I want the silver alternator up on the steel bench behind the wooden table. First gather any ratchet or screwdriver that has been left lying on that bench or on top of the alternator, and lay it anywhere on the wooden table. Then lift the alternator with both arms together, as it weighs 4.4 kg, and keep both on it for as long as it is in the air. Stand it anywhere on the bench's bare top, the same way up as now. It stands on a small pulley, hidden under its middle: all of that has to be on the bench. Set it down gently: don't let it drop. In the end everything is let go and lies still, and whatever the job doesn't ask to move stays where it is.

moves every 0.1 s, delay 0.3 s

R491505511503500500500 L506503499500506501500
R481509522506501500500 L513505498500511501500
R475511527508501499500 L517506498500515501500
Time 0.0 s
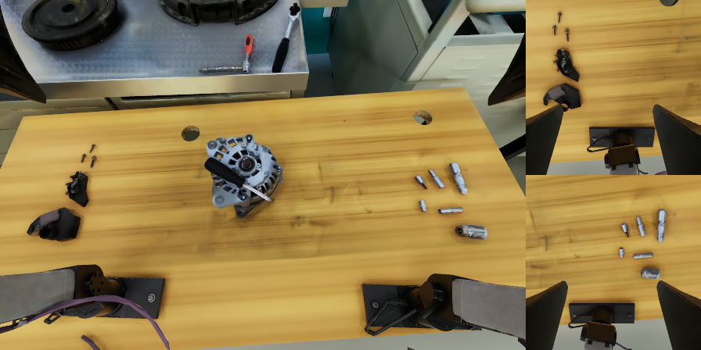C565 R585561309499590544600502498087 L407560307501589546600498501087

R473509526508503500495 L519503498503518502500
R475507525509505499495 L521501498504519501500
R475506526510506499500 L522500496504519501500
R485503516507506500500 L516498498504514500500
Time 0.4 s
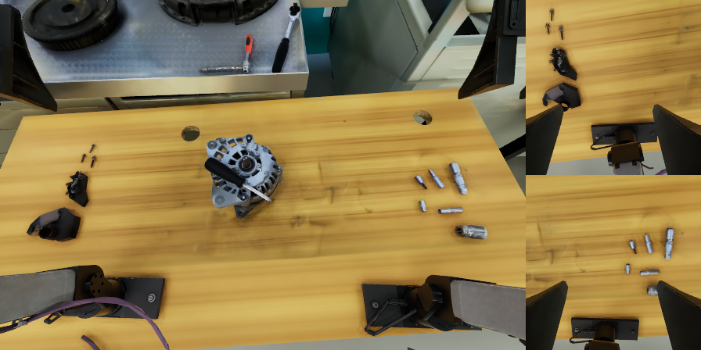C565 R579566317498587549600502502086 L410564307505591542600498493087

R485504516507506500500 L516499498504514500494
R482505523508506499500 L517500498503516501494
R475508528509505499500 L521502497503519501500
R485506519506505499500 L515500498503514500500
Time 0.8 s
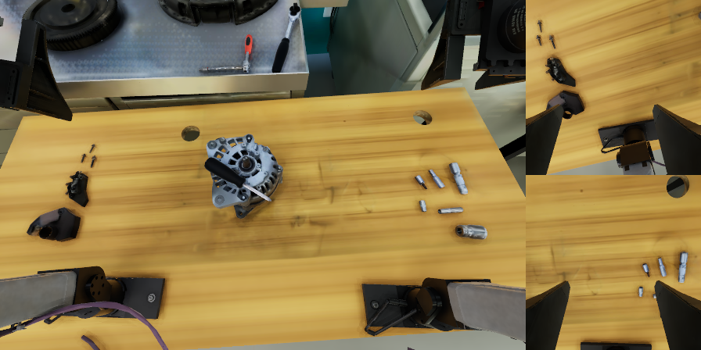C565 R571570325499583556600501501083 L415565306510591541598500478086

R486511519505505499495 L515499498504514500500
R483511525507505499495 L518500498504516500500
R476513530508504499500 L522501497504519500500
R484511520504505500500 L516499498503514499500
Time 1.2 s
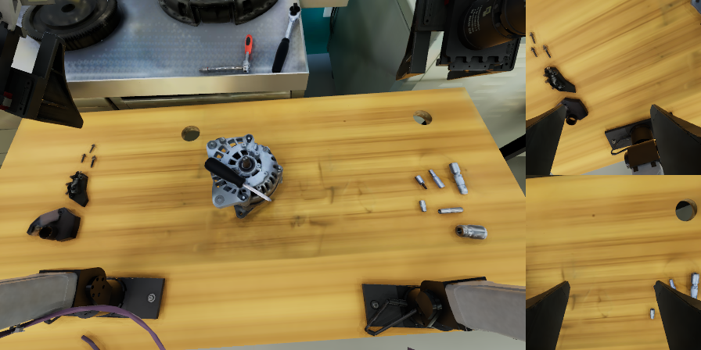C565 R564572332500578563600500500082 L419567306514591539593501464082

R485511520504505499500 L516499498503514499494
R482509526507505499500 L518500498503516500494
R476512531509504499500 L522503497503519500500
R484513519505504499500 L516500498503514499500
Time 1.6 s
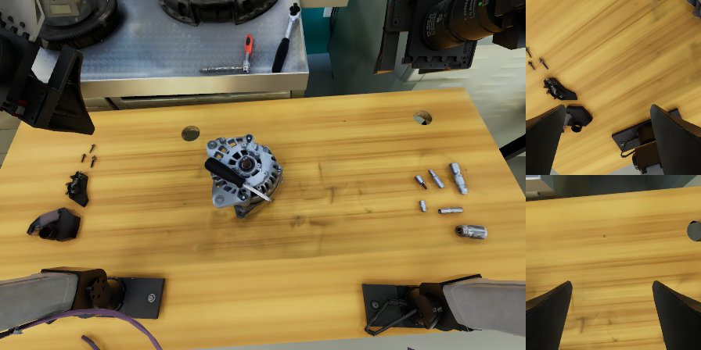C565 R556576340500573568600500500078 L424569305519591537588502452081

R486512519504505499494 L515500498503514499500
R482509525507505499494 L517500498503516499500
R476511531509504500500 L522502497503518500500
R483509521506504500500 L517501498503514499500
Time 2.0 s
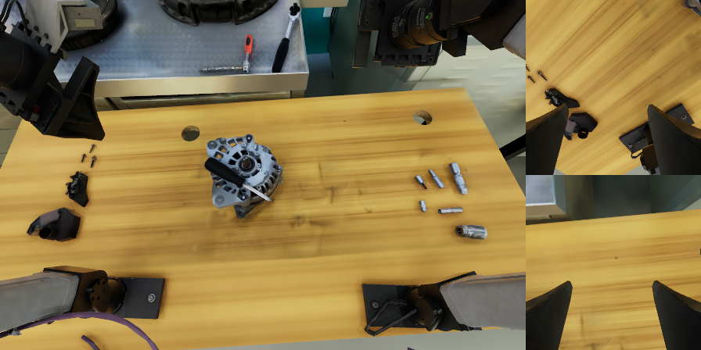C565 R549580348501568573600499499077 L428571305523591534580502440077

R485508520506505499500 L516501498503514499495
R481507526508505499500 L517502498503516499495
R475511531509504499500 L522503497503519499500
R483507522506504500500 L517501498502514499500
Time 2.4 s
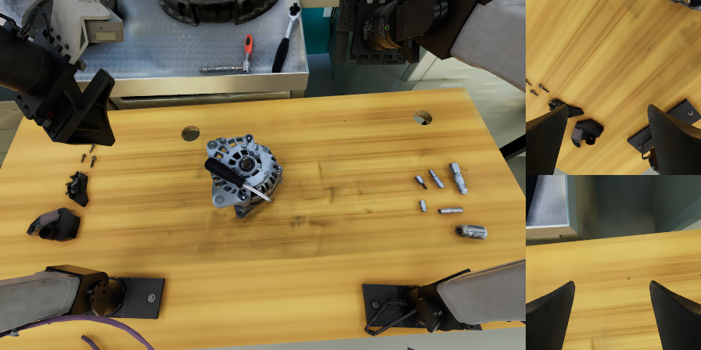C565 R542583356502562578600499498073 L433572304526592530571503429076

R483501524508504500495 L517501498502514499500
R480494531512504501495 L518503499502515499500
R473496536513504501500 L521505498501518499500
R480498524508503500500 L517505499501514499500
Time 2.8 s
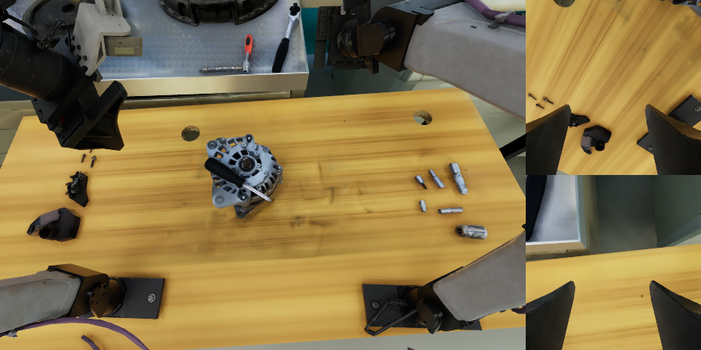C565 R536591363504559581600497497072 L437574304529592527560505420072

R481497525509504500500 L517506500500515499495
R478493531512504501500 L519506499500516499495
R473494537513504501500 L522508499500518499500
R480497525509503500500 L518505499500514499500
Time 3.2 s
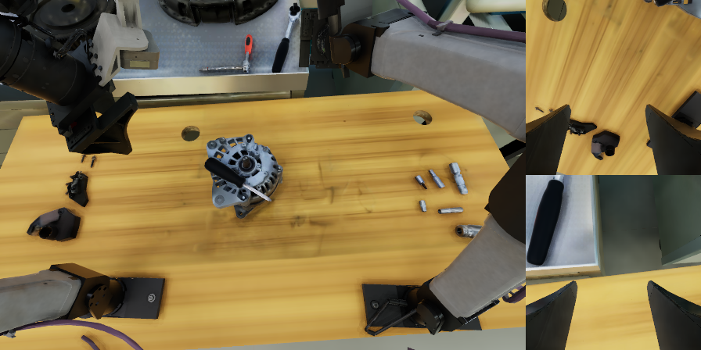C565 R528595371505552585600497496068 L442575303532592523547506412070

R480499523508503499492 L517505499500514499500
R477497527510502500492 L518506499500515499500
R470498532512502500495 L521506498500517499500
R475501524509502499500 L518505499500515499500
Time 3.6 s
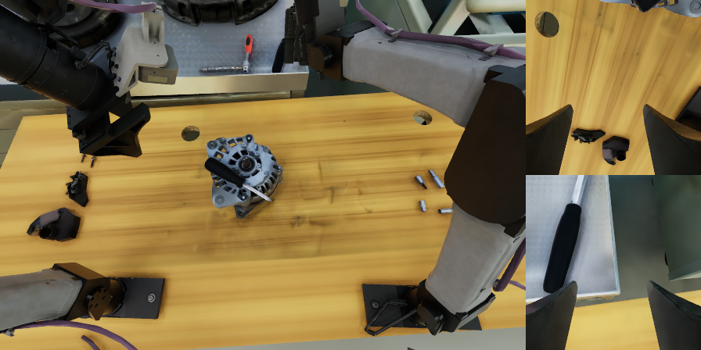C565 R522598379506546589600498495066 L446577303534592519536506407068

R475503523508502499500 L519506499500515499495
R473500526510502499500 L521506498501517499495
R469499530511502500500 L523506497500519499500
R478499519508501499500 L526508497500522499500
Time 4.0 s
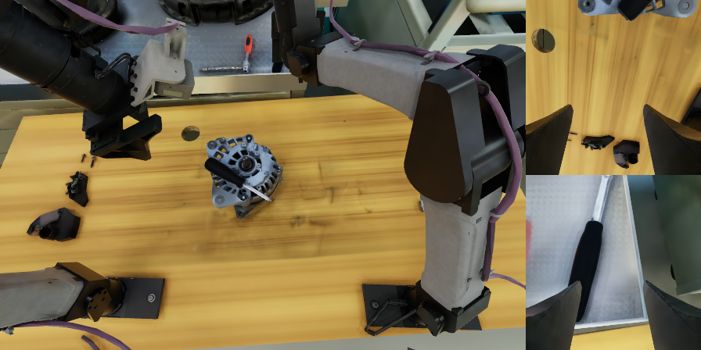C565 R513602387506539592600497495060 L450579302535593514523506403067

R488496510505502499500 L529510497500525499500
R502483508505503501500 L532509497500527499495
R509473511507504502500 L533508497501528499495
R508477509506504502500 L529505498501524498495
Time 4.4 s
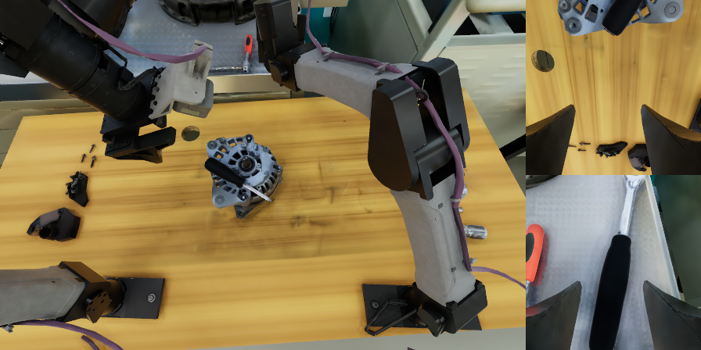C565 R506607393506533594600497495060 L456582301535594506505505400064

R505477507506503502500 L526500499502521497500
R504477507505503502500 L524498499502518497500
R504478507505503502500 L524498499501517497500
R504478507505503502500 L523500498500517497500
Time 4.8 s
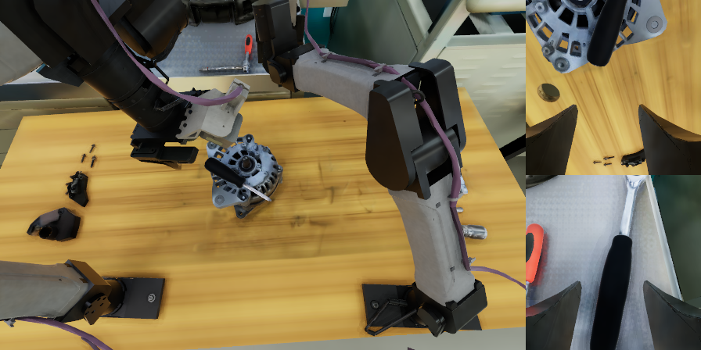C565 R505606394506532594600496495060 L464587300532595495477503403058

R505479506505503502500 L522500498500516497500
R505480506505503502500 L518498499501512497500
R505480506505503502500 L517496499501511497500
R505480506505503502500 L516496499501510497500
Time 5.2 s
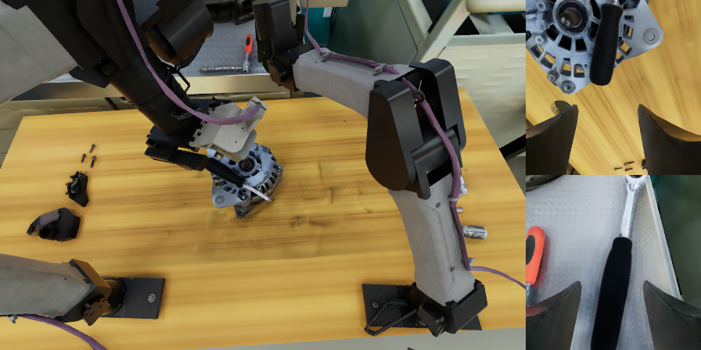C565 R505606394506532595600496495060 L469589300530595491464502407058

R504480506505503502500 L517497499500510497500
R505480506505503502500 L515497499500508497500
R505480506505503502500 L513496500500506496500
R505480506505503502500 L511494500501504496500
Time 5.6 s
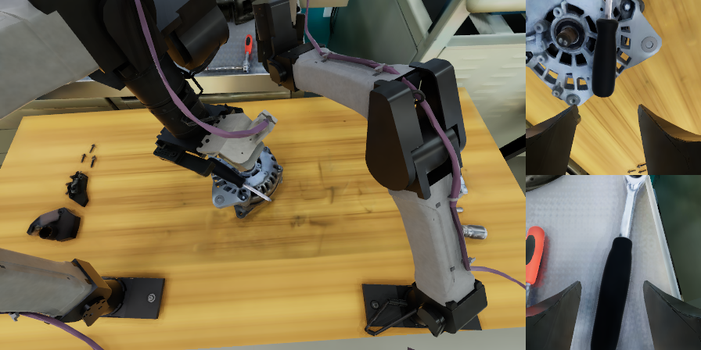C565 R505606394506532595600496495060 L472590299529595488455502411058

R504480506505503502500 L508492502501502496500
R504480506505503502500 L505490503501501495500
R504481506504502502500 L505490504502501495500
R503481506504502502500 L505490503501501495500
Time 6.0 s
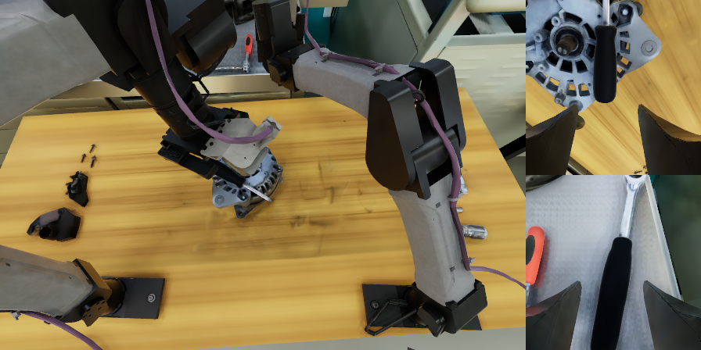C565 R505606394507532595600496494060 L473591299528595486452501412058

R502481505504502502500 L506490502501501495500
R502483505504502502500 L506490502501501495500
R502485504504502502500 L506490502501501496500
R502485504504502502500 L506490502501501496500
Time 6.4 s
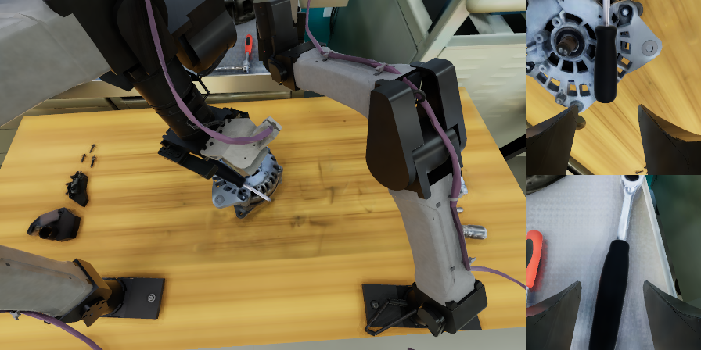C565 R506605394507531595600497493060 L473591299528595486451502413058

R502485504503501501500 L506491503501501495500
R502485504503501501500 L506492503501501496500
R502485504503501501500 L505492502501501496500
R501485504503501502500 L506492502501501496500
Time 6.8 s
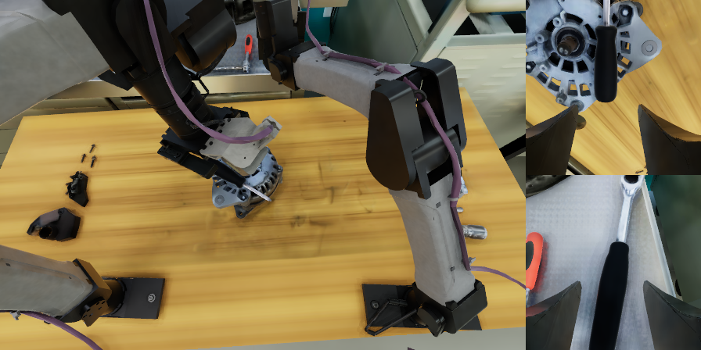C565 R506604395507531595600497493060 L473590299528595487451502413058

R501485504503501502500 L506492502501501496500
R501485504503501502500 L505492502501501496500
R502485504503501502500 L505492502501501496500
R502485504503501502500 L505492502501501496500
R501487503503501501500 L506492502501501496500
R501488503503501501500 L506492502501501496500
R500488502503501501500 L505493502501500496500
R500488502503501501500 L504493502501500496500
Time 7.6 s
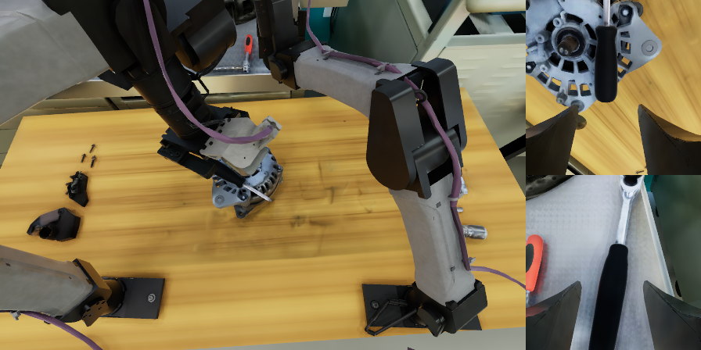C565 R506604395508530595600497493060 L473590299528595487451502413058

R500488502503501501500 L504494501501500497500
R500488502503501501500 L503494501500500497500
R500488502503501501500 L503494501500500497500
R500488502503501501500 L504494501501500497500
R500489502 L504494502501500497500
R500491502 L503494501501500497500
R500493501 L503494501500500497500
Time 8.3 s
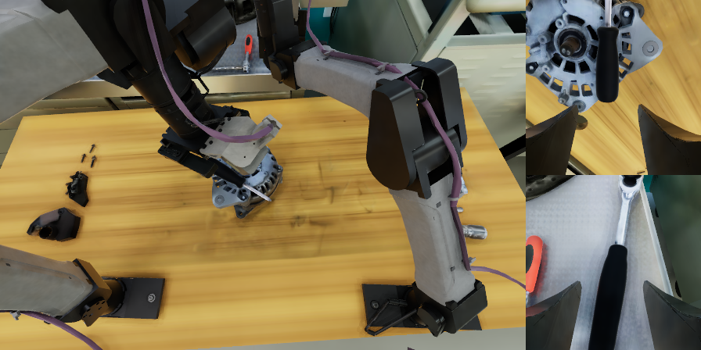C565 R506603395508530595600497493060 L474590299529595487451503413058

R500495500 L503494501500500497500
R500495500 L504494501501500497500
R500495500 L504494502501500497500
R500495500 L503494501501500497500
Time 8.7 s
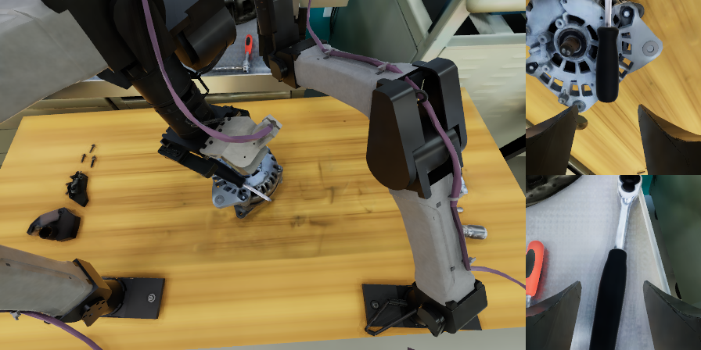C565 R507602395508529595600497492060 L474590299529595487451503413058

R500495500 L503494501
R500495500 L503494501
R500495500 L503494501
R500495500 L503494501
R500496500 L503494501
R500496500 L503494501
R500496500 L503494501
R500496500 L502495501
R500496500 L501496500
R500496500 L500497500
R500496500 L500498501
R500496500 L500498501
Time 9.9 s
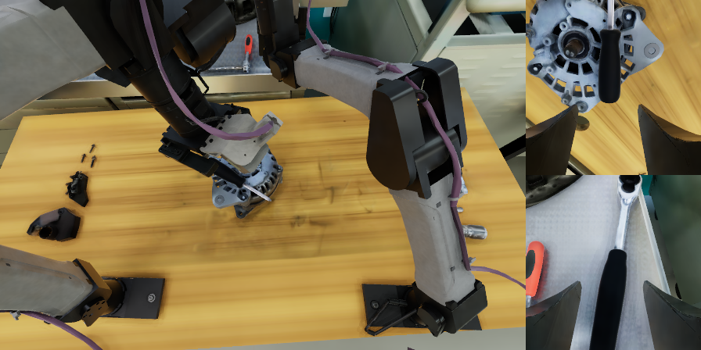C565 R507602396508529595600497492060 L475589299530594487451504413058

R502502510 L503508499
R503508519 L506517498
R506519528 L507528494
R508545530495500498500 L504534490497500502500
R505566523491498496500 L503531488497500502500
R501570516491497496500 L501528489
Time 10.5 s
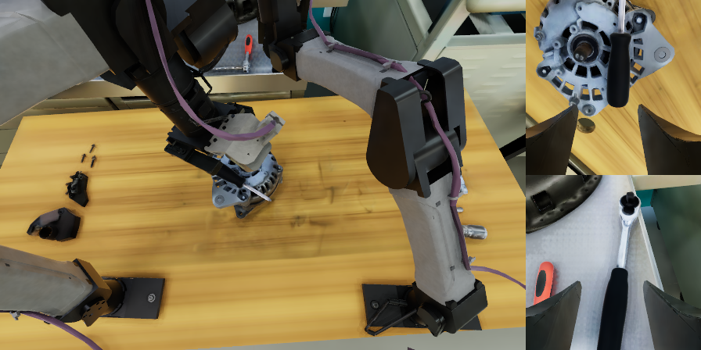C565 R507594399508522597600502491060 L476591301533594489451507413058

R496561508492496497500 L499525490
R494552503494496498500 L498524490
R494548501495497499500 L498516491
R496551500495497498500 L498509491
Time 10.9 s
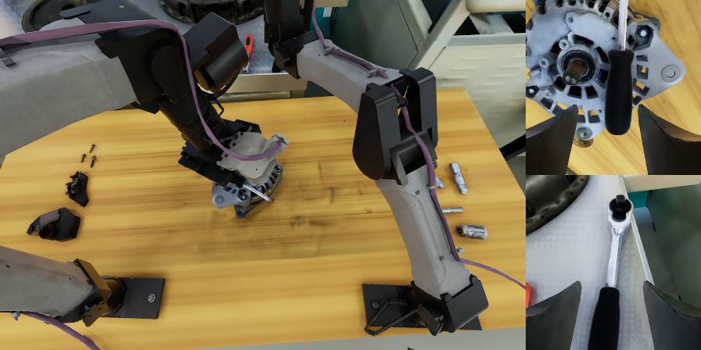C565 R510603407511524596599500488060 L478601301532594488451506413058

R497561498493497497500 L499505492
R498570496491497496500 L499505492
R499569495490497496500 L499505492
R499563494490497496500 L498504492
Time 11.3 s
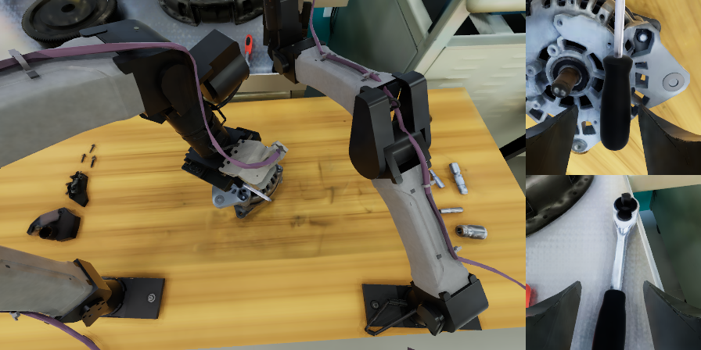C565 R509604409510520597599503489060 L478604300532594488451505413058

R499544495492497497500 L498503492
R498531495494497498500 L499502492500500500500
R498524496495497498500 L499501492
R498520496495497499500 L498501492
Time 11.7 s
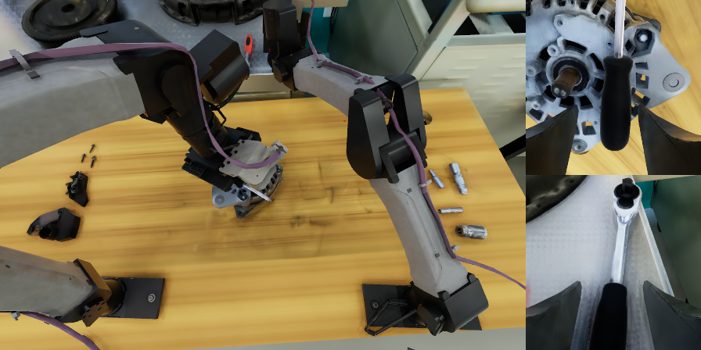C565 R509610409510521597599502489060 L478604300532594488451505413058

R498515496496497499500 L498501492
R498512496496497499500 L498502492
R498510496497497499500 L499502492
R498506497497497500500 L499502492
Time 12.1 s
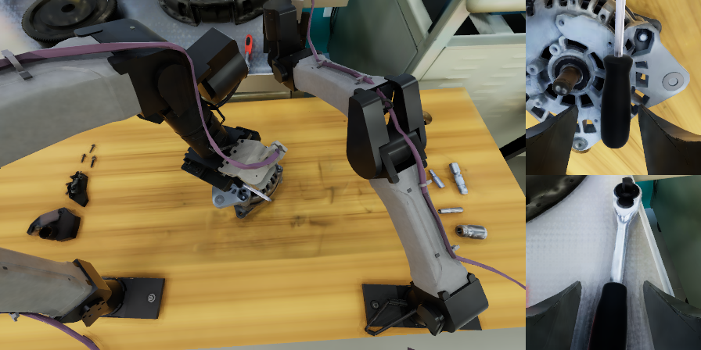C565 R509610409510521597599502489060 L478604300532594489451506413058

R498504497497497500500 L499501492
R498501497498497500500 L498501492500500500500
R498500497498498500500 L498501492
R498500497498498500460 L498501492500500500460
R498501497498497500460 L499503493499500501460
R498501497498497500460 L499505493499500501460
R496502497498496500476 L499505493499500501475
R496502497498497500477 L499505493499500501475
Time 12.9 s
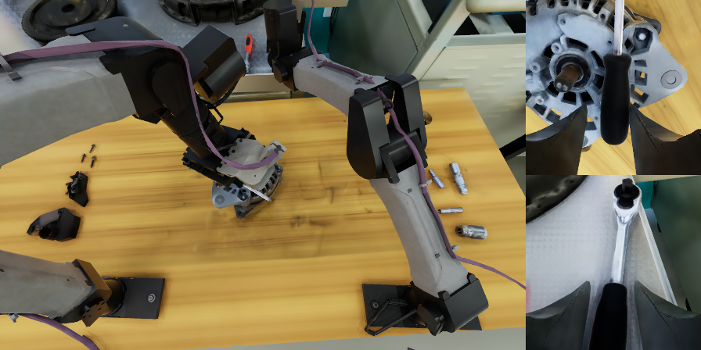C565 R509609409510521597599502489033 L478603300533594490451508413033

R496503496498497500477 L499505493499500501475
R496502497498497500490 L499505493
R496503497498497500490 L498505493
R496502497498497500490 L498505494
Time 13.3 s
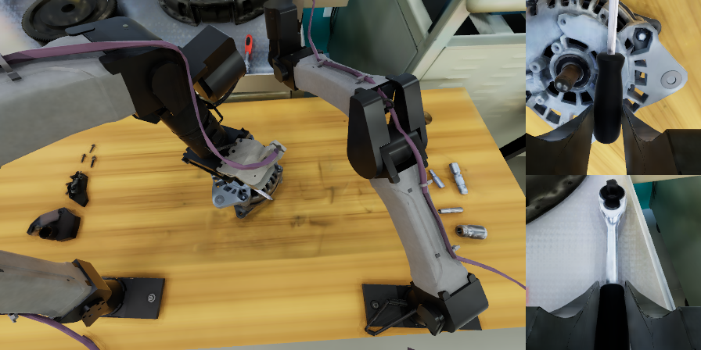C565 R509609409510521597599502489024 L478603300533594490451508413026

R496502497498497500490 L498505496
R496503497498497500490 L498505497
R496503497498497500490 L498505497
R496503497498497500490 L498505497
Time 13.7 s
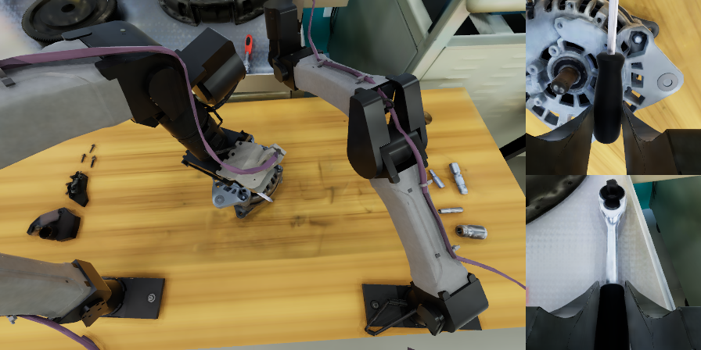C565 R509609409510521597599502489024 L478603299534594490451509413026

R496503497498497500490 L498505497
R496503497498497500490 L498505497
R496503497498497500490 L498504497
R497503497498497500490 L499504498
R497502497498498500490 L499504498
R497502498 L499504498
R498502498 L499504498
R498502499 L499504498
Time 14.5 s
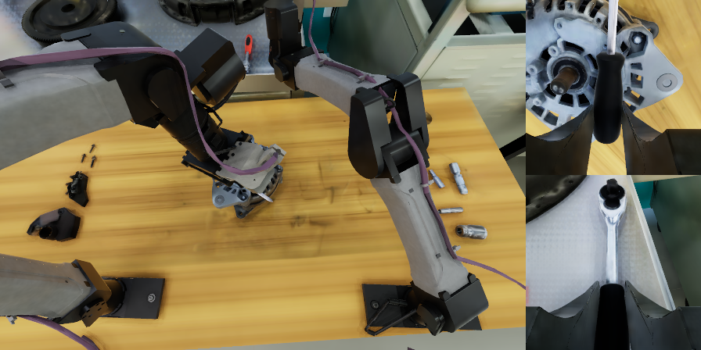C565 R509609409510521597599502490024 L478603299534594490451509413026

R498502499 L499504499
R498502499 L499504499
R498502499 L499504499
R498502499 L499504499
R498502499 L499504499
R498502499 L499504499
R498502499 L499504499
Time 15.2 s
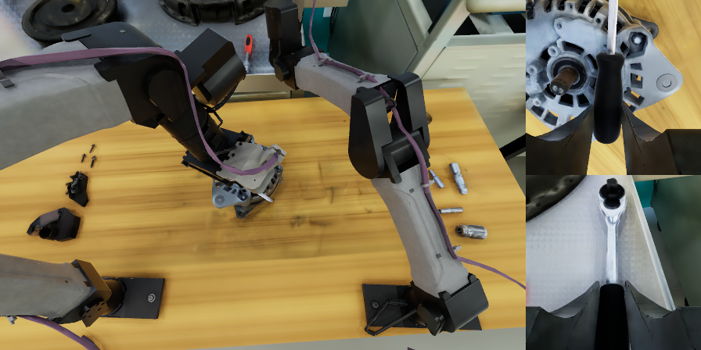C565 R509609408509522597599502490024 L478603299534594490451509413026

R498502499 L499504499
R499502499 L499504499
R499502500500499500517 L499504499
R500502500500499500517 L499504499
R500502500500499500515 L499504499
R501502500 L499504499
R502502500 L499504499
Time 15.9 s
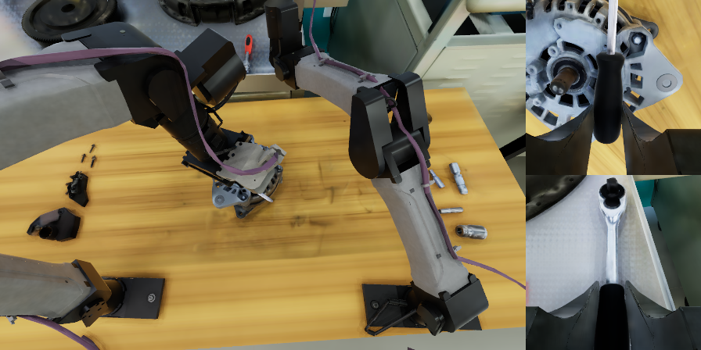C565 R509609408508522597600502492039 L478603299534594490451509413026

R502502500 L499504499
R503502500 L499504499
R503508499 L499504499
R503515498 L499504499
R503521498 L499504499
R503524498 L499504499
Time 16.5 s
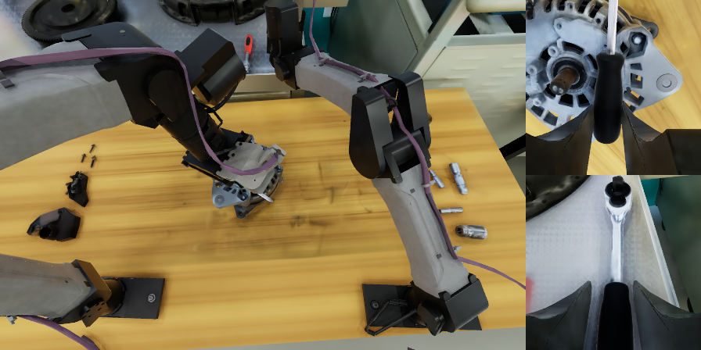C565 R508610408506523597600502493040 L478603299534594490451509413026

R503525498 L499504499
R504532496498502498500 L499504499
R505533496497502498500 L499504499
R505533496495502497500 L499504499
